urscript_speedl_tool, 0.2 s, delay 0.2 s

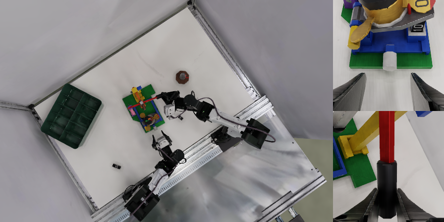R -16 1240 174, -93 30 22, -1 -60 80, 20. L -46 1354 -25, -44 26 86, 89 -2 46, 49. Camera 1425, 0 100 8, 100 0 0

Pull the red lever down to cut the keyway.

speedl(in_tool([0.041, 0.057, -0.045, 0.19, -0.35, -0.30]), a=5) # right
rq_move(255) # right
speedl(in_tool([0.000, 0.000, 0.000, 0.00, 0.00, 0.00]), a=5) # left
rq_move(110) # left
